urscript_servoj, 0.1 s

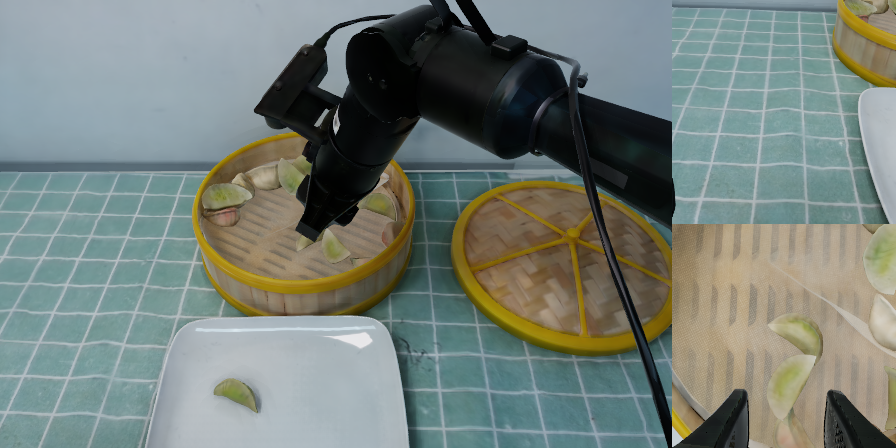R joints 37 127 -118 -1 58 -25, 435 44 135, 34 26 -90, 86 -47 19, 31. L joints -1 0 0 -3 26 0, 169 288 136, 92 -1 -40, -1 -100 1, 99. Camera 35 29 516, 70 1 -72, 0 -100 -2
servoj([0.6447, 2.2167, -2.0551, -0.0226, 1.0090, -0.4431]) # right
rq_move(175) # right
servoj([-0.0192, 0.0061, 0.0018, -0.0576, 0.4568, -0.0041]) # left
rq_move(0) # left

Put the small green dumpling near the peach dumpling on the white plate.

servoj([0.5824, 2.2940, -2.1583, -0.2052, 1.0250, -0.4544]) # right
rq_move(181) # right
